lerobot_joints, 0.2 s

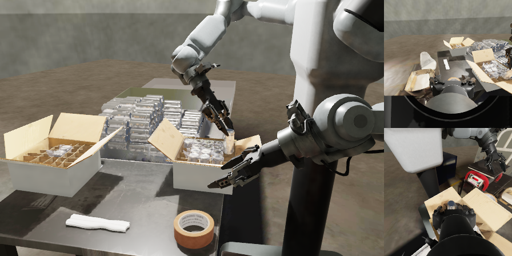R joints 35 52 -94 97 44 18 -65, 274 -16 176, -56 43 -70, 59 81 2, 32. L joints 117 -68 -72 -137 -24 32 32, 300 328 206, 79 -23 -56, -29 -96 -1, 89. Camera 283 920 553, 12 -92 -36, -99 -12 0
{"right_j1.pos": 35.0, "right_j2.pos": 51.6, "right_j3.pos": -93.8, "right_j4.pos": 96.9, "right_j5.pos": 44.2, "right_j6.pos": 17.6, "right_j7.pos": -65.0, "right_grip.pos": 36, "left_j1.pos": 116.6, "left_j2.pos": -68.4, "left_j3.pos": -72.4, "left_j4.pos": -136.5, "left_j5.pos": -24.3, "left_j6.pos": 32.3, "left_j7.pos": 31.9, "left_grip.pos": 100}

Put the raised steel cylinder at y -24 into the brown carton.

{"right_j1.pos": 34.2, "right_j2.pos": 51.9, "right_j3.pos": -94.1, "right_j4.pos": 96.5, "right_j5.pos": 43.5, "right_j6.pos": 17.9, "right_j7.pos": -64.4, "right_grip.pos": 0, "left_j1.pos": 116.6, "left_j2.pos": -68.4, "left_j3.pos": -72.4, "left_j4.pos": -136.5, "left_j5.pos": -24.3, "left_j6.pos": 32.3, "left_j7.pos": 31.9, "left_grip.pos": 100}
